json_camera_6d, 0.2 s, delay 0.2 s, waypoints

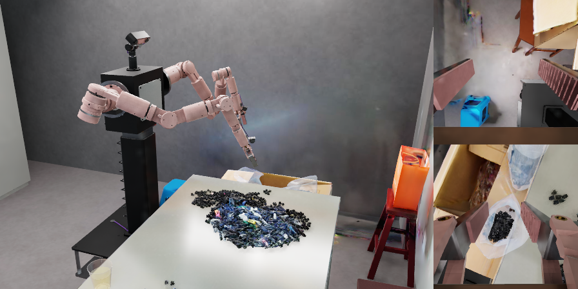R 175 82 1892, 46 83 32, 3 35 -94, 45. L 156 -104 2372, 28 94 22, -32 31 -90, 81. Camera 821, 0 -94 -34
{"right": {"position": [0.175, 0.082, 1.892], "rotation": [0.888, -0.440, -0.132, 0.032, 0.345, -0.938], "gripper": 0.045}, "left": {"position": [0.156, -0.104, 2.372], "rotation": [0.908, -0.177, -0.379, -0.316, 0.306, -0.898], "gripper": 0.081}}

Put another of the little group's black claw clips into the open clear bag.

{"done": true}
